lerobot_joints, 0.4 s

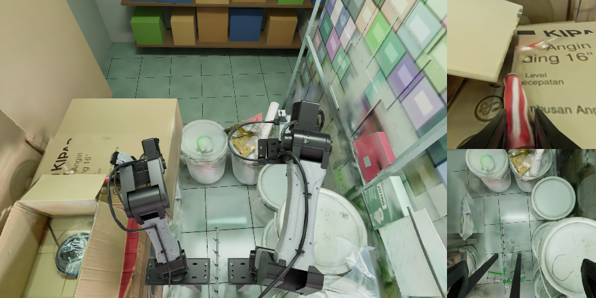R joints -12 76 98 -84 -6 -10, 273 -173 445, 47 0 -88, 0 -100 0, 98. L joints 16 111 55 -3 -71 -53, 307 389 219, -10 95 -28, 99 9 -8, 25. Camera -94 1 1041, 54 -2 -84, -1 -100 2
{"right_j1.pos": -11.8, "right_j2.pos": 76.2, "right_j3.pos": 98.3, "right_j4.pos": -84.3, "right_j5.pos": -5.8, "right_j6.pos": -10.4, "right_grip.pos": 100, "left_j1.pos": 16.0, "left_j2.pos": 110.7, "left_j3.pos": 54.6, "left_j4.pos": -3.3, "left_j5.pos": -71.0, "left_j6.pos": -53.4, "left_grip.pos": 26}

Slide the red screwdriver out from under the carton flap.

{"right_j1.pos": -11.8, "right_j2.pos": 76.2, "right_j3.pos": 98.3, "right_j4.pos": -84.3, "right_j5.pos": -5.8, "right_j6.pos": -10.4, "right_grip.pos": 100, "left_j1.pos": 12.0, "left_j2.pos": 114.8, "left_j3.pos": 62.2, "left_j4.pos": -9.1, "left_j5.pos": -68.7, "left_j6.pos": -58.8, "left_grip.pos": 15}
